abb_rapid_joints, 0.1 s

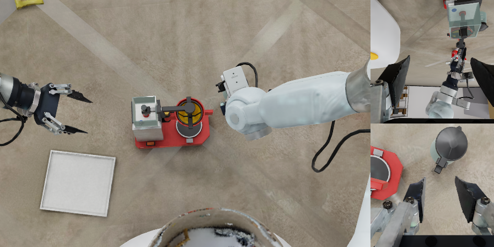R joints 29 64 -109 95 133 -3 41, 478 -152 167, 36 -4 -93, 23 -97 13, 34. L joints -21 -32 80 -71 131 22 -69, 431 214 324, -19 -74 -64, 97 -25 0, 69. Camera 102 24 1435, 25 -3 -97, -11 -99 0
T_ROB_R: MoveAbsJ [29.0,64.0,-108.8,94.8,133.2,-3.1,41.4], vmax, fine, tool0;
T_ROB_R: g_MoveTo 33.6;
T_ROB_L: MoveAbsJ [-21.1,-32.1,80.1,-71.5,131.1,22.1,-69.2], vmax, fine, tool0;
T_ROB_L: g_MoveTo 69.4;

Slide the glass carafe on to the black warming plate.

T_ROB_R: MoveAbsJ [22.8,63.8,-105.9,92.4,134.5,5.6,44.8], vmax, fine, tool0;
T_ROB_R: g_MoveTo 34.3;
T_ROB_L: g_MoveTo 70.2;
